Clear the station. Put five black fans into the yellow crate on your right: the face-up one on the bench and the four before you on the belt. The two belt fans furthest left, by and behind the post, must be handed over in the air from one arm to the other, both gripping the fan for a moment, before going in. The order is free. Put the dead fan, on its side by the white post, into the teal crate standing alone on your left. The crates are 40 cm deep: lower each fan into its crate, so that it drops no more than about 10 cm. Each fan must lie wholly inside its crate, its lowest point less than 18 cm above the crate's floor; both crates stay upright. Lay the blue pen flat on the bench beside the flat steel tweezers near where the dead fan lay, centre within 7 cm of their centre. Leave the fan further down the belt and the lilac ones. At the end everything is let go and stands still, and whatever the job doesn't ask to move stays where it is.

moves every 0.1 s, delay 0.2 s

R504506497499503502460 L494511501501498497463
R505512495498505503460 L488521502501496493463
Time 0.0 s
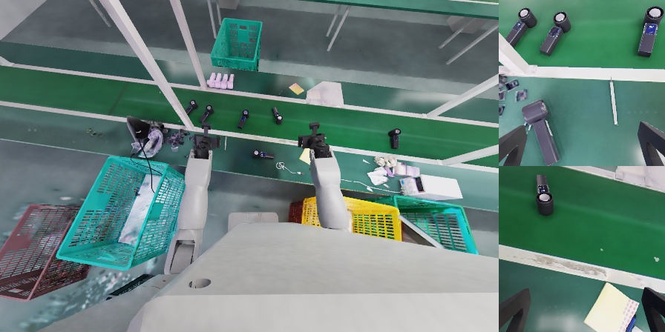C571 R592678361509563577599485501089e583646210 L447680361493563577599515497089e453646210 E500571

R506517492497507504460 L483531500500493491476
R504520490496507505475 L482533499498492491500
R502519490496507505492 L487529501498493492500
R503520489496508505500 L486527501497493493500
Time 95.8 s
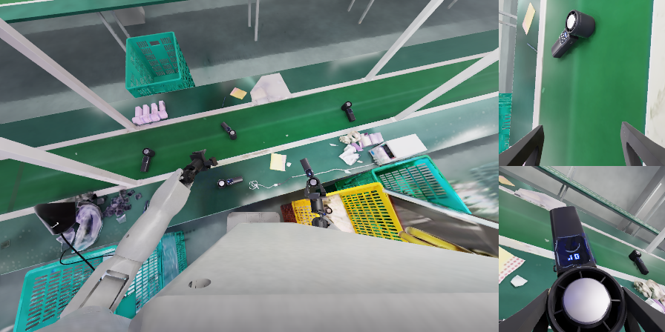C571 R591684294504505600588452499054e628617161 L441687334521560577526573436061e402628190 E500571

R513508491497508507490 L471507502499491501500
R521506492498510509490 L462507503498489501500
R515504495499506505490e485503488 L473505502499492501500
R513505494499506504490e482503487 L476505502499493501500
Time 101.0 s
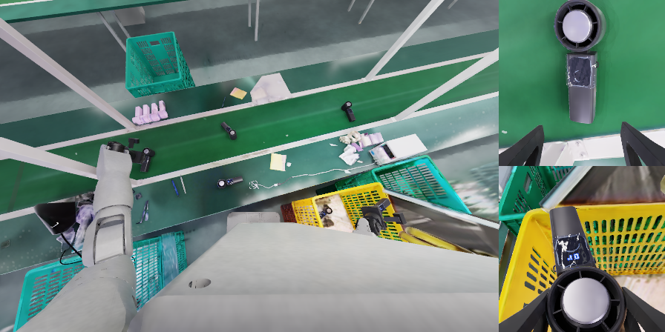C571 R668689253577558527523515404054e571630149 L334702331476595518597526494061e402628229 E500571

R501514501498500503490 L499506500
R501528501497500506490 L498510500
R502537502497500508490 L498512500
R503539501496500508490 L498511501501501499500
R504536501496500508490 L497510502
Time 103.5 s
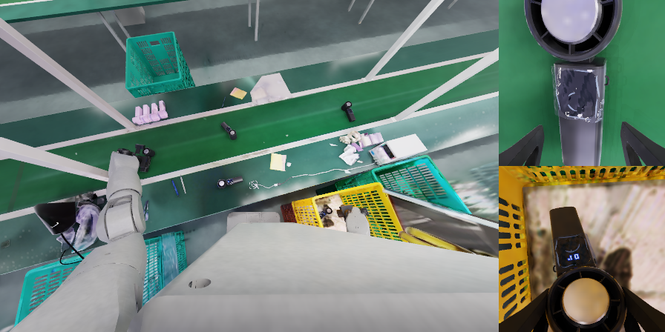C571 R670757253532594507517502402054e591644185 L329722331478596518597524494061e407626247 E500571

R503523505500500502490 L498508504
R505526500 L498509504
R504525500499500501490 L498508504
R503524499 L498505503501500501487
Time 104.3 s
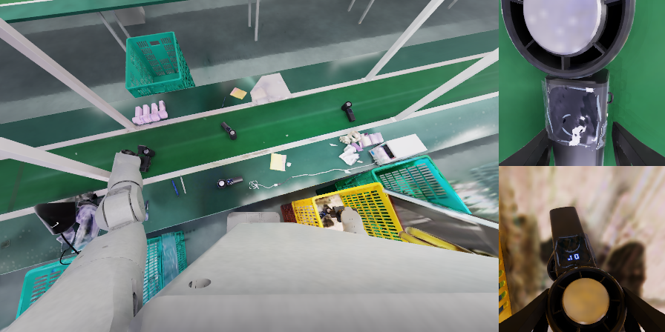C571 R669777253525597504517500401054e599645203 L328727333477596518597524494044e407622255 E500571

R502501498499500500506 L499500501500500500461
R501502496 L499501500500500500461
R501502497
R501502498
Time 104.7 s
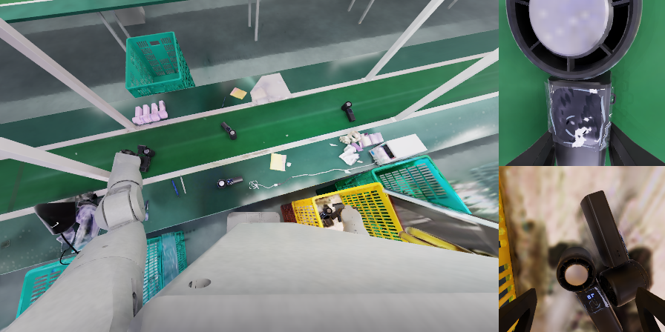C571 R670776255526597506517501401079e599645205 L328727333477596518597524494040e407622256 E500571

R501490499500500499500 L500497501
R501478500501500498500 L500493501
R500468499502499497500 L500491499
R496468495502500497500 L498490498
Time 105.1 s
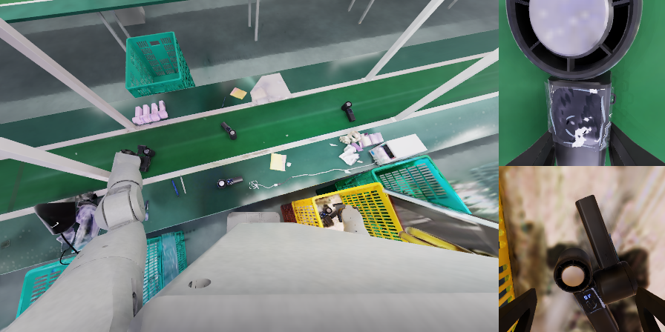C571 R672773256527596505518501402079e599645202 L329727333478596518597523493040e407622255 E500571

R494474494501500498500e479502472 L499492498
R494473495501500498500e479501476 L498491499
R495469498502500497500 L498490499
R495465503503499497500 L497487500
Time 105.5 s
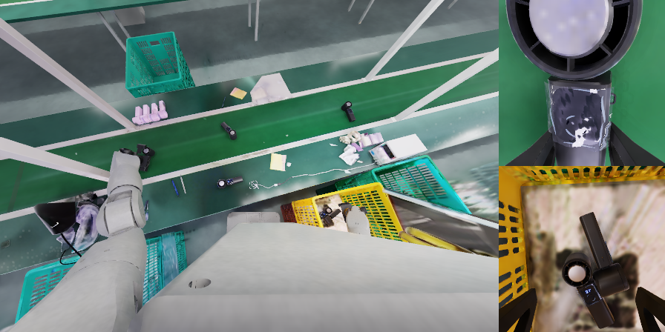C571 R673760255532595508517502402079e593644189 L329724332478596518597523492040e407624250 E500571

R496466498502500497500 L498485500501500502490
R498466496502500497500 L499485499502500502490
R497466497502500497500 L501486499502500502490
R496466498502500498500 L504489497501499502490
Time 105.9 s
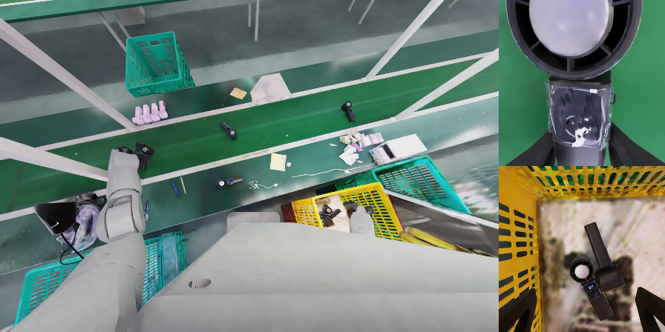C571 R673745256537592511519504402079e588643181 L330719334478596519597524492040e407626245 E500571

R497465498502500497500 L507489499502499503490
R497465499502500497500e482499488 L509489500503500503490
R497466498502500497500e481500490 L512490501503500502490
R496467498502501497500 L512491499502499502490
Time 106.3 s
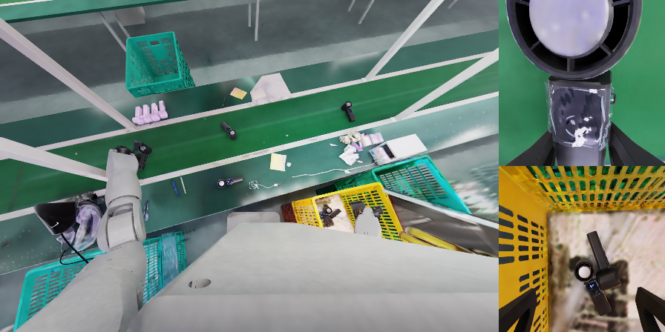C571 R674730256541590514519506402079e584642174 L332713333475594521596527493040e408629238 E500571

R496466500502500497500 L510491499502499503490e513512488
R498466498501500497500 L510490500503500504490e515513489
R500465497501500497500 L513491501503500503490
R499468498502500498500 L514492501503500502490
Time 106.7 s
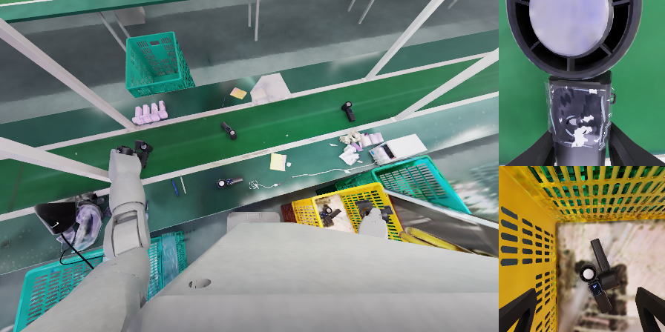C571 R673716256545588516520508402079e579641170 L336709333471593524595531494040e411633233 E500571

R497480499 L507495499
R497485498501501499500e491501498 L503496498501499502490
R498486499 L501495498e511507498
R497487498501500499500 L502493501502499502490e513508499
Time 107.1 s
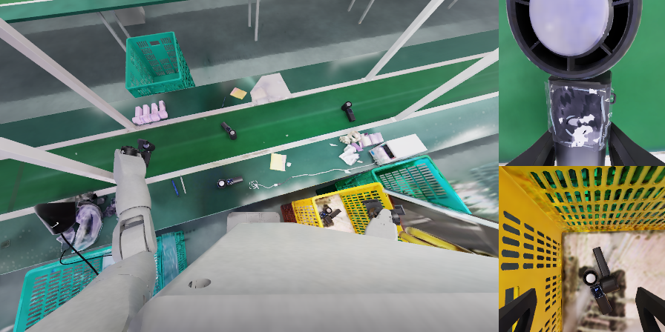C571 R674703257548586519520510403079e577639167 L341707334470592527594533494040e415636229 E500571

R498488500 L505495503
R500491498 L507498503
R499494498500501499500 L503498500501500501490
R498495499 L501497500e510506500
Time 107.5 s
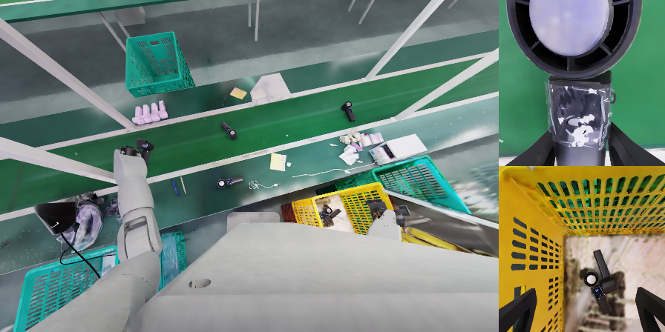C571 R674697257550584519521510403079e575639166 L342704333468591528594535496040e418638229 E500571

R498495499 L500497500e512506502
R498495498 L502499500501499501490
R499495498500500499500 L505498504
R498498498 L503497503
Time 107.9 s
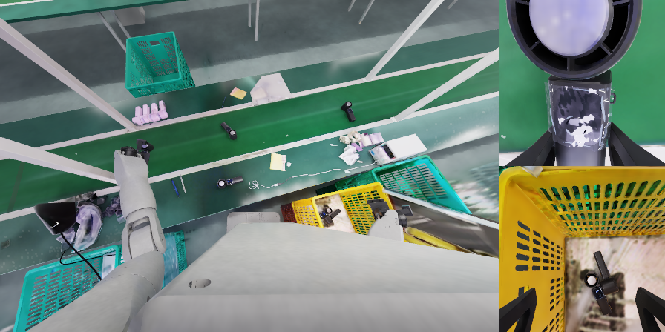C571 R674695257551584519520510403079e575639166 L341704332466590527593536497040e421639229 E500571

R498501498
R498503498 L498499500
R499503499 L498499500
R499503499 L498499500
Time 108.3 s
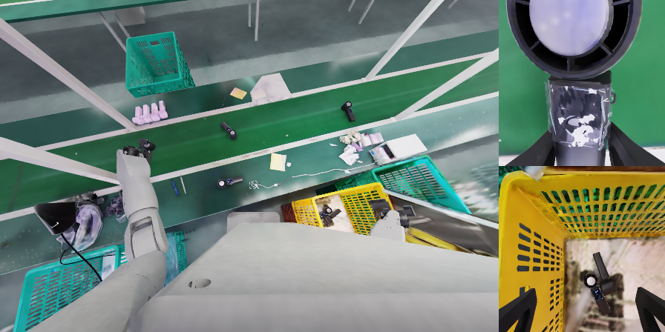C571 R674693256551584519520510403079e574639165 L344704333467590528593536496040e422639229 E500571

R499502499 L498499500
R499502499
R499502499
R499502500
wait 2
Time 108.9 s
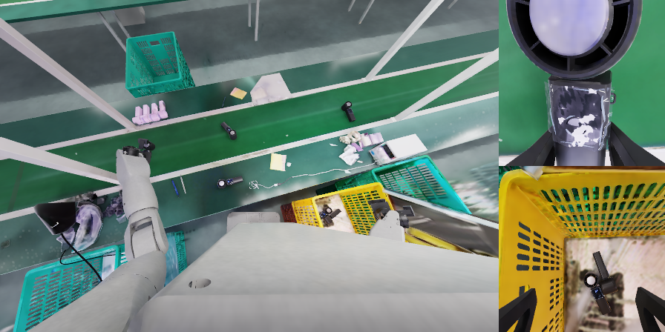C571 R674693256551584519520510403079e574639165 L344703333467590528593536496040e422639228 E500571

R494501504500497497511 L508500500502502502490
R488500508500495494511 L516499501504504503490
R480500512500492490507 L528499502505507503490
R477499513499490487500 L538505499505509502490
R475499513499489486500 L541504499507510502490e531514477
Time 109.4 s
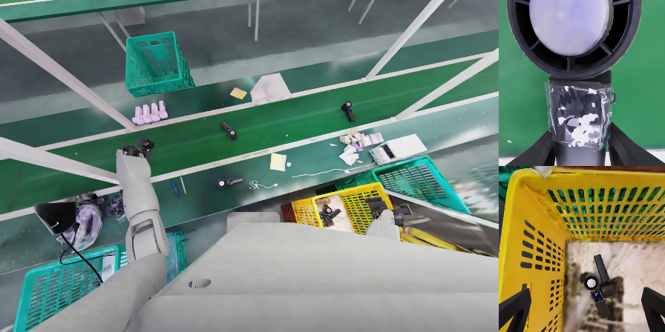C571 R671693258555580522525509404089e573638162 L345700335464587533592540495040e424641226 E500571

R476499512499489486500 L543502500507510503490e533514477
R485499508500493490500 L534504499505506502490
R486498509500493490500 L534502501505507502490
R484497512500491488500 L534498502507509503490
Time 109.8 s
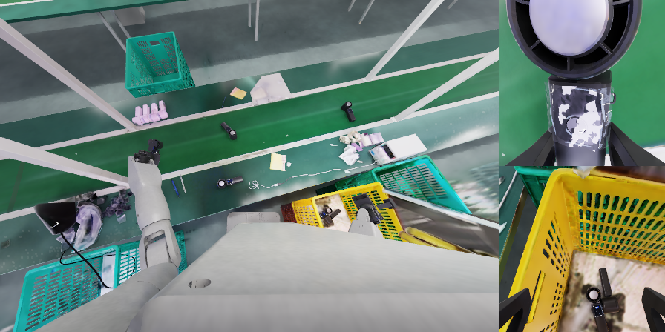C571 R660693264565570529539502408089e572634156 L359700334465582544589544488040e434645217 E500571

R484498512500491491500 L528498502505507503490
R482500510500491491500 L532503499505507502490
R483496511500491487500e501497493 L538503499506509503490
R485498510500492490500e500498495 L531499501505508502490
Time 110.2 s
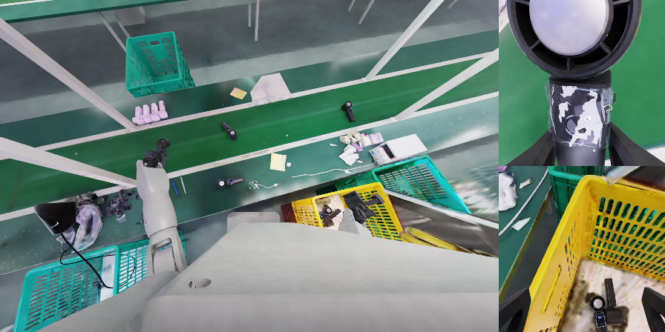C571 R653692268570561537549497413089e572632152 L369698335466577554585549484040e439646210 E500571

R481501510500491491500 L533502499505507501490
R479499511501490488500 L535500500506508503490
R482501508500492491500 L528498501506507503490
R482501508500491491500 L533502500505508502490
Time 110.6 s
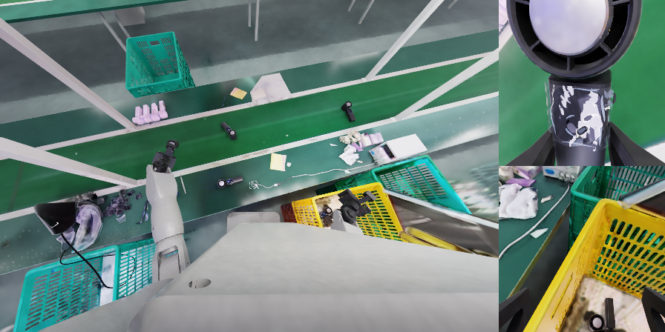C571 R646689273574549547558489419089e573630150 L381697335469571563581554479040e445647203 E500571

R481497512501489488500 L536501499506509503490
R484499509500491491500e500500498 L528498499505507502490
R482501508500492492500e497501499 L531501498505508502490
R479498509501490489500 L536501498506509503490
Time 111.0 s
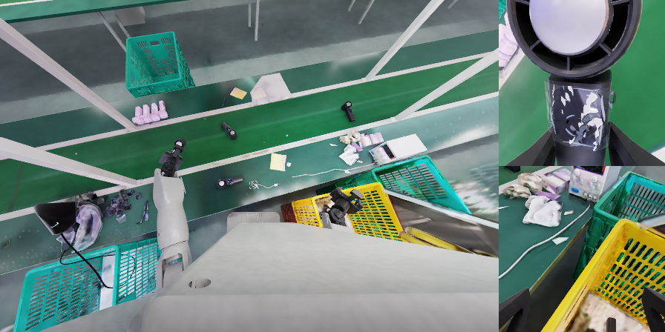C571 R637688278573538557567481428089e575629148 L392695336473564572576560475040e449647197 E500571

R480501508501491492500 L527499499505507503490e502499485
R482501507501491491500 L532501498504508502490e501499484
R481497510502489488500e503500499 L534500498506510503490
R483499509501491492500e500501500 L524497499505508503490
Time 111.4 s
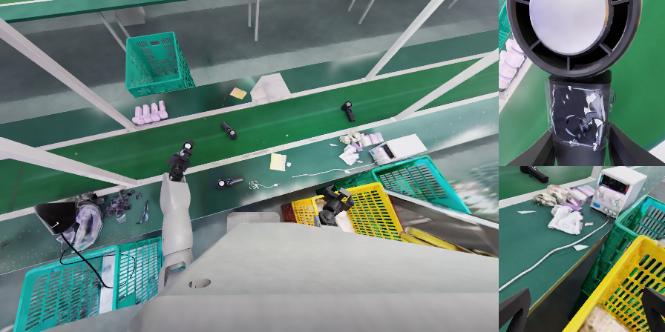C571 R629687281569529566572474436089e575628147 L404695336479558578571564472040e451647191 E500571

R480501507501491493500 L525500497505507502490
R474499509502488490500 L533499497506509503490
R479500507501490492500 L527498498505507503490
R482500506501490493500 L531500497504508502490
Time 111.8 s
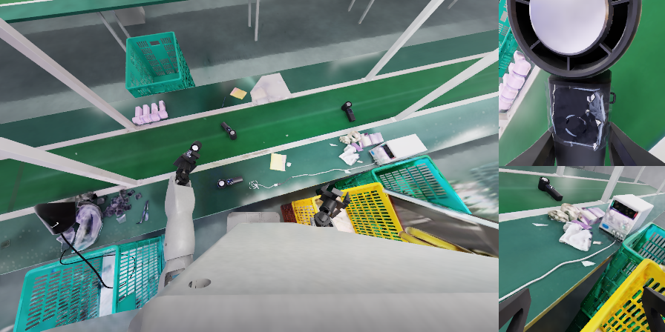C571 R621686285563518576576465445089e576628147 L414693335485551585565569470040e451646186 E500571

R478498507502488490500e507500499 L533499497506510503490
R482499506502490492500e503501500 L525498498505508502490
R481502504501490493500 L528500496504509502490
R474500506502487492500 L532499495505510503490
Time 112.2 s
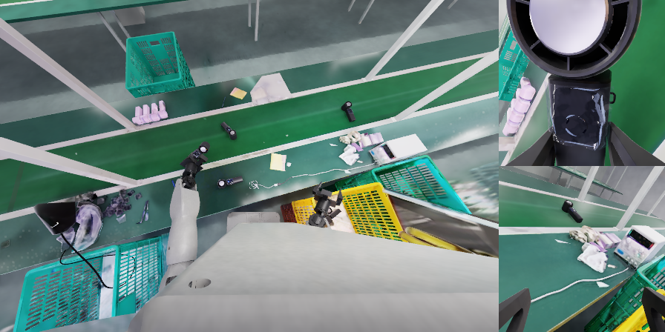C571 R612684288552509585579456456089e580627146 L425692335494544590559574468040e452645182 E500571

R479500505501489493500 L524499496505507503490
R483500503501489493500 L528500495504508502490e492498492
R477499504502486491500 L533499495505510503490e489497491
R482501503501489493500 L523499496504509503490
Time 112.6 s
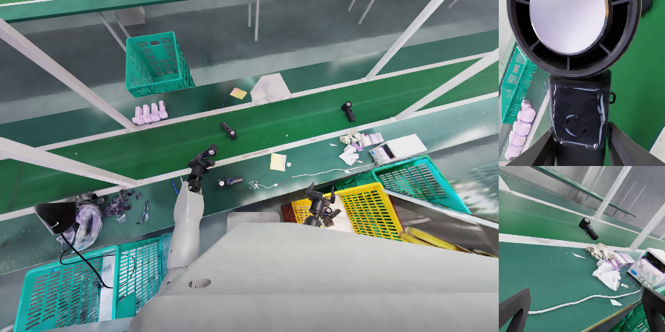C571 R603684290540503592580450467089e583627146 L436691333502539592553578466040e451643178 E500571

R481502502501490494500 L525500495504509503490
R475500504502486492500e514500503 L531500494505510503490
R481500503501489493500 L525501496503508502490
R482502502501489493500 L528502495502509502490
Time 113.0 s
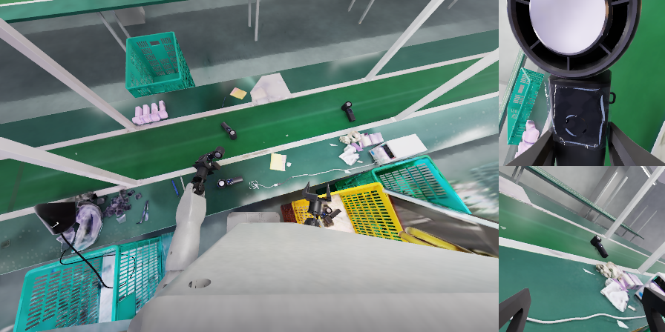C571 R594683291525498597579443478089e588626147 L445690331511533594545582465040e448642176 E500571

R475501502502486492500 L531501495504511503490
R481501502501488494500 L523501496503508503490
R483501502501489494500 L526503496502509502490
R475500502502485492500 L531502495503511503490
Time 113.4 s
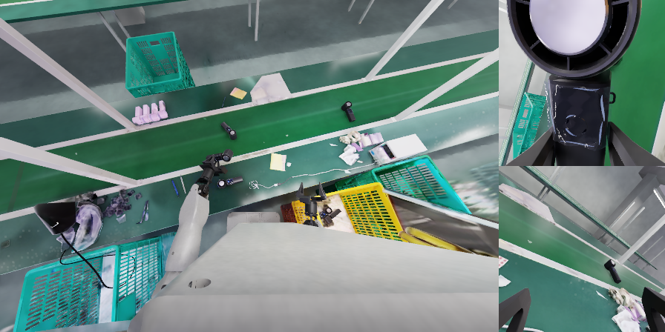C571 R585683291508495600576436491089e593626147 L457689330523529593537586464040e445642175 E500571

R481500502501488494500 L524501497503509502490
R483501501501489494500 L526501497503509502490
R477501500502486493500 L529500498504510503490
R481501501501488495500e524500510 L524500499503508503490
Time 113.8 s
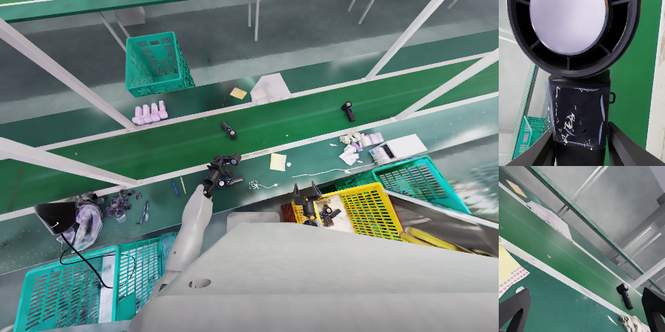C571 R577683291492493599571430501089e599625149 L467690328533528590529588462040e443641175 E500571

R482501501501488494500e526499512 L526500498502509502490e490502507
R477501500501485492500 L531501497503511503490e488502509
R471501499502481491500 L538501496504514504490
R470501499502481492500 L538501497504514504490
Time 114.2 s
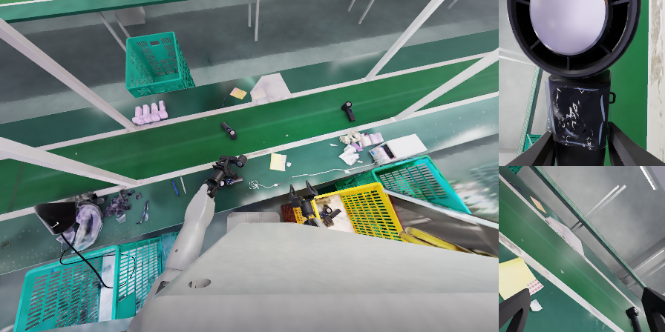C571 R568683291474493596565425512089e606625153 L477690326543526587521590463040e441641177 E500571

R470500500502481491500 L538500498504514504490
R469500501501482491500 L539500498503514504490
R468500508501484493500 L533500500503512503490
R467499514502487494500 L529500500502510503490
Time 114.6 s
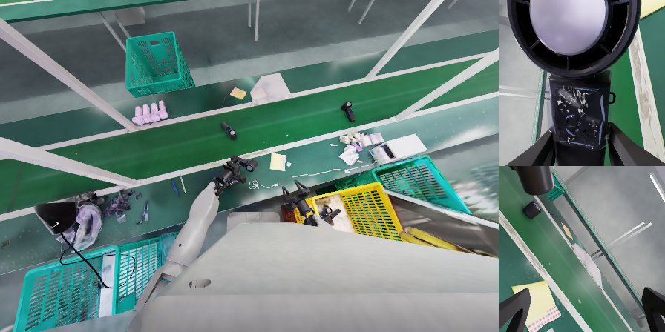C571 R555684290450497587550418526089e614625159 L493690324557525578508593464040e437642181 E500571

R470499517502489495500 L525501499502509503490
R483499512502494497500 L515501499501505501490
R488500512501497499500 L512502500501504501490
R487502512 L513503499501504501490e495502508
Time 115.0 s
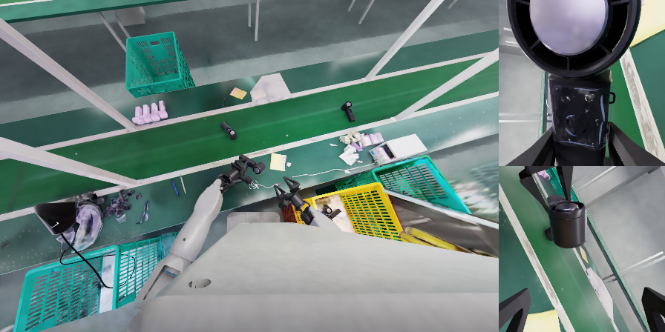C571 R542683294436500577539414532089e616628166 L503690324566526570499594466040e436643186 E500571

R486503512 L514501499501505501490e495502510
R487500512501499500500 L511500500501504501490
R491501510e499507511 L507501501501503501490
R493501508 L507502500
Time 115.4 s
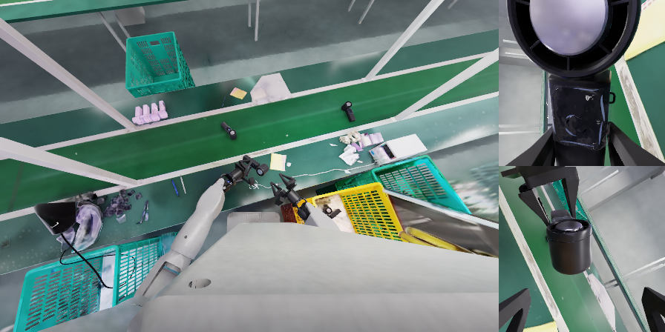C571 R538683298434500575538414533089e614631170 L508690323569526567496594467040e435643189 E500571

R495502507500499499500 L507502500500503500490
R496503506 L508502499
R496503506 L508501499500502500490
R495502507 L507501500500502501490
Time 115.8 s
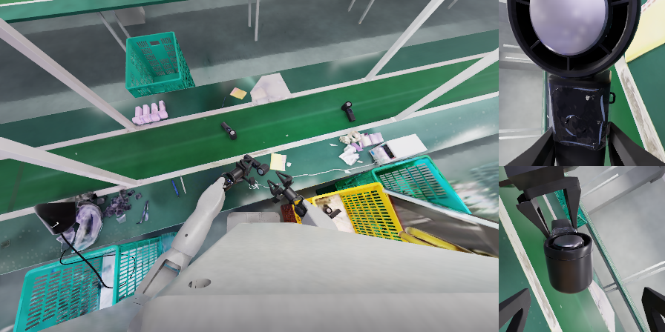C571 R534682300433499574537413533089e613633173 L509690323571527565494595468040e434643190 E500571

R495502504 L506502499
R497502502 L504500500
R500503501 L503500500
R500503501 L503500500
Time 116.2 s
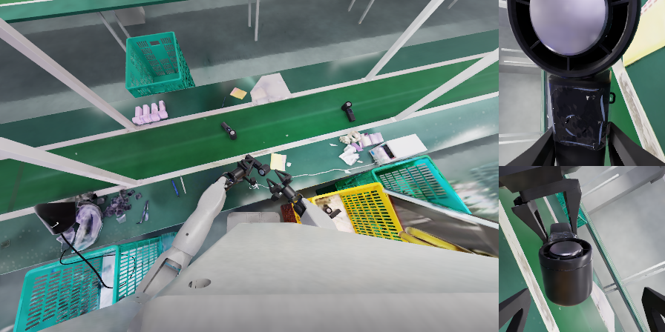C571 R533682302433499574537413533089e612634174 L511690323572528564492594468040e434644191 E500571

R500503500 L503500500
L503501500
L502501500
hold
L501502499
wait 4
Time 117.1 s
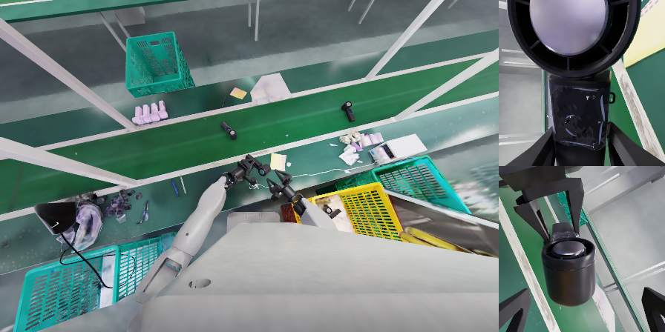C571 R533683302433500574537413533089e612634175 L511690323572527564492594468040e434644191 E500571

R492505504
R484508507
R486506507
R488502509
R490503509
R490503510
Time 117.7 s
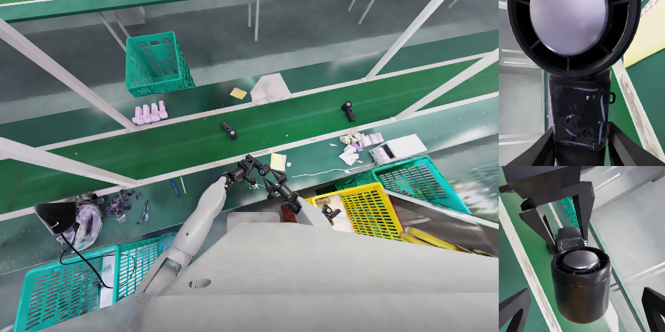C571 R528685304433500574537414534089e608636177 L511690323572527564492594468040e434644191 E500571

R490501510
R493501506
R495502504
R496503505
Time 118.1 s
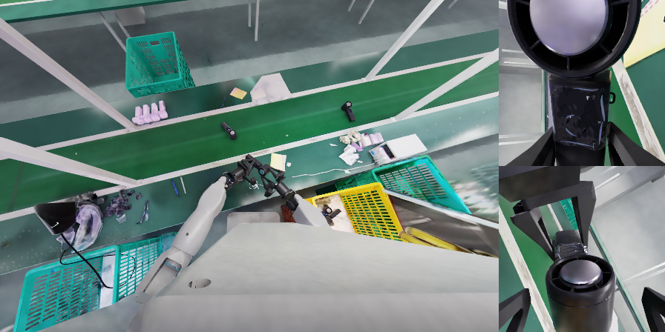C571 R525685307433500574537413533089e606638179 L511690323572527564492595468040e434644191 E500571

R495502506
R494501506
R494501506
R497502503500499499460
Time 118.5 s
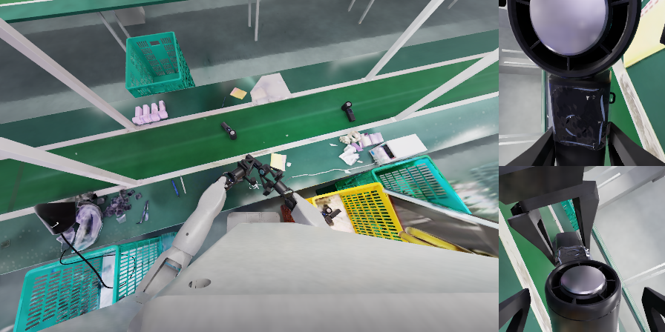C571 R523685309433500574537413533089e604639180 L511690323572527564492595468040e434644191 E500571

R499501501500499499460
R500501500500500499460
R500501500500500500460
R501502501500500500460
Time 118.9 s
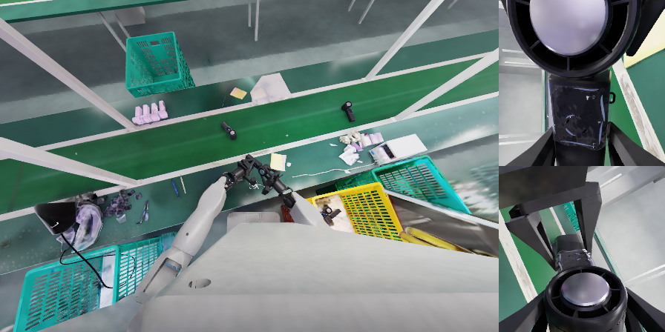C571 R522685310433500574537413534055e603640182 L511690323572527564492595468040e434644191 E500571

R501502501500500499460
R501501500500500500460
hold
hold
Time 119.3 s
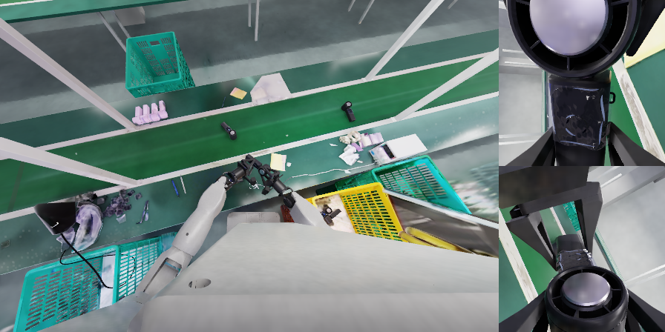C571 R522685310433500574537413534054e603640182 L511690323572527564492595468040e434644191 E500571

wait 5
L500501501500500500523
L500501500500500500523
L500501500501500500522
L500502500500500500505
R499497501 L499502500
R499498501 L500502500
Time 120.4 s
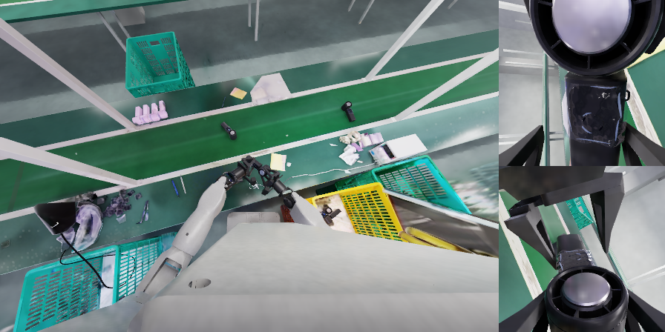C571 R522687310433503574535413535054e603640181 L511690323572527564493595469061e434644191 E500571

L500502500
R508500491 L491499493
R517500481 L483496486
R525502474500501500490 L476494479
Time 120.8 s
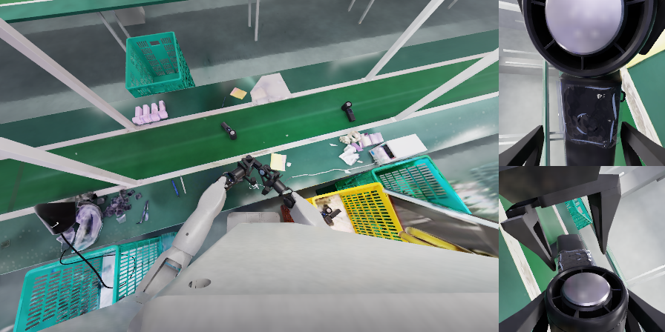C571 R522686310433502574536413534054e604639181 L512689323572527564493595469061e434643190 E500571

R530508470498502499490 L471498477499499500500
R528506472498502500490 L474498478
R530501477497506502490 L475499485499496495500
R534501480495511504490 L474497492498494492500
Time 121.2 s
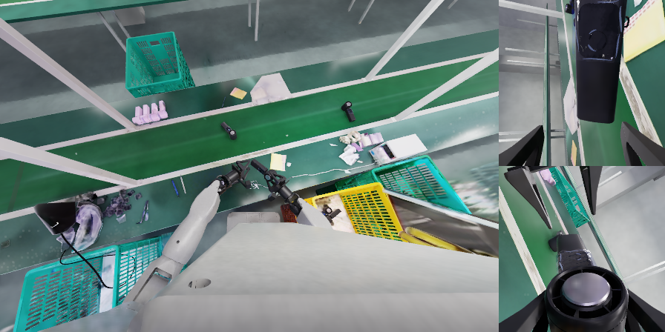C571 R531686301434501575537413533054e609635174 L503686317572526565494595469061e428640184 E500571

R530500485495511504490 L476499496497493492500
R529501485495512505490 L479501498497492491500
R533502485494514505490 L479501502497491489500
R524501490495511504490 L486502502498493492500e502500494
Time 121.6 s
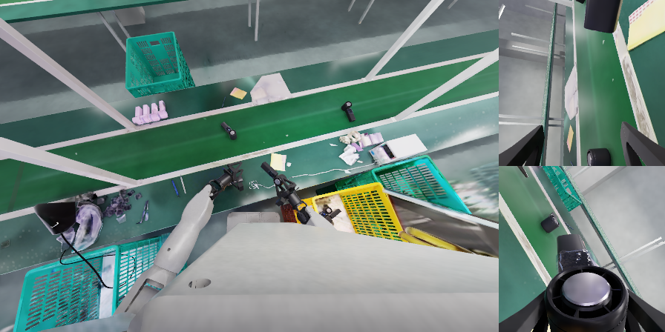C571 R543685295444502583545417532054e612629164 L493684315568521570506594466061e426638178 E500571

R524501489495511504490 L485503502497493492500
R527500488495513506490 L480502504497491491500
R523498491496511505490 L483503503497492492500
R524503487495511504490e502489484 L483504502497492492500
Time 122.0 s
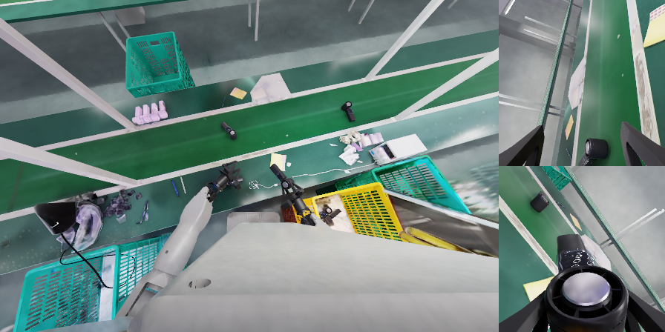C571 R555684291459504591555422529054e612624156 L487682316564514576522591465061e428637176 E500571

R528502486494513505490e503487483 L481502503496491490500
R524499490496511504490 L484502503497492492500
R525500489496510504490 L483503502497492493500
R530502486495513505490 L480502504496491491500
